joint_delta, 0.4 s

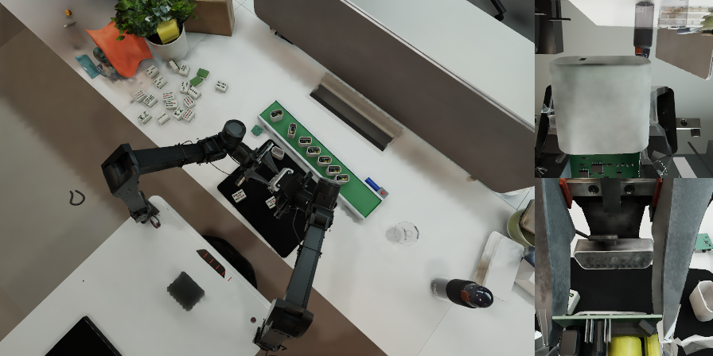R joints 22 114 98 -46 -53 -58, 376 -4 172, -5 84 -54, 100 6 0, 46. L joints -19 102 66 18 64 -162, 376 11 208, 7 -98 -16, 100 8 -2, 38. Camera 208 -118 1071, 18 16 -97, 68 -74 0

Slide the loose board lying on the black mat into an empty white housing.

R500501500500499500488 L502504485522506499488
